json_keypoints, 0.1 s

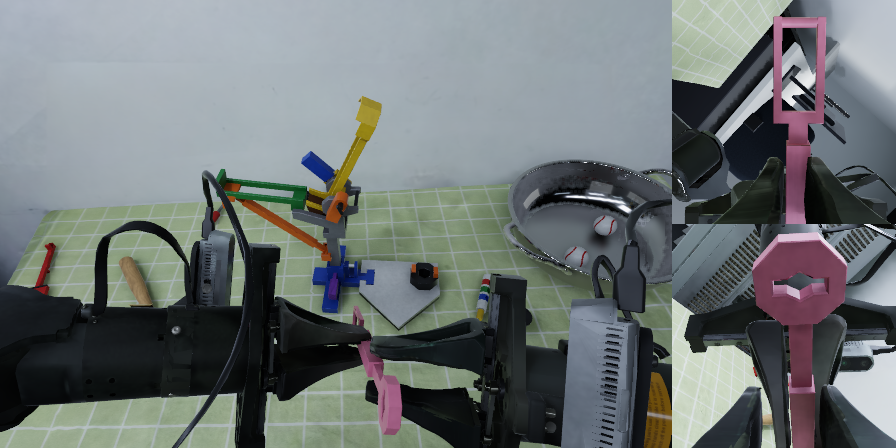R 141 -5 282, 21 98 -1, 68 -14 72, 23. L 173 22 262, 19 -92 -33, 66 -13 74, 9. Camera 13 14 547, 71 4 -70, 0 -100 -7
{"right": {"points": [116.4, -122.0, 283.0, 126.7, -1.7, 266.7, 155.5, -7.5, 297.4]}, "left": {"points": [150.6, 133.2, 301.9, 182.9, 20.3, 273.0, 163.7, 24.2, 251.2]}}

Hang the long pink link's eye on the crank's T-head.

{"right": {"points": [119.5, -116.5, 285.0, 131.8, 3.8, 270.4, 159.1, -2.5, 300.9]}, "left": {"points": [150.6, 133.2, 301.8, 179.9, 20.9, 269.4, 166.8, 23.6, 254.6]}}
